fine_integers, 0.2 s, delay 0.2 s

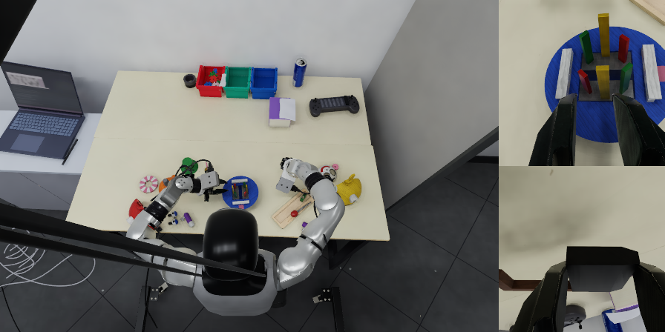R 403 -166 79, 48 4 -87, 31 92 22, 41. L 308 68 106, 23 -80 -55, -97 -16 -17, 24. Camera -110 -47 1058, 47 3 -88, 2 -100 -2
40298,-16561,7893,5009,26016,1911,4130,30827,6764,10603,17573,-16437,11070,2438

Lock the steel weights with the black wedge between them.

37509,-14862,12866,6669,25680,6499,0,29231,6171,12610,17180,-15395,15552,2350
